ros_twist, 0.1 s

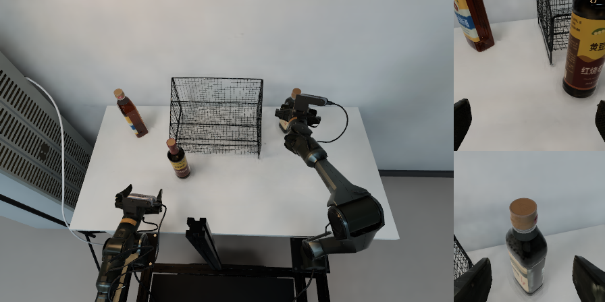R 439 -248 252, 85 -18 -49, -22 -98 -1, 65. L 172 280 129, 92 -7 -40, -12 -99 -9, 100. Camera -139 -31 982, 48 3 -87, 2 -100 -2

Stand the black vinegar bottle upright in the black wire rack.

right_twist: {linear: {x: 0.030, y: 0.005, z: -0.003}, angular: {x: 0.00, y: -0.02, z: -0.03}}
right_gripper: {position: 0.065}
left_twist: {linear: {x: 0.000, y: 0.000, z: 0.000}, angular: {x: 0.00, y: 0.00, z: 0.00}}
left_gripper: {position: 0.100}
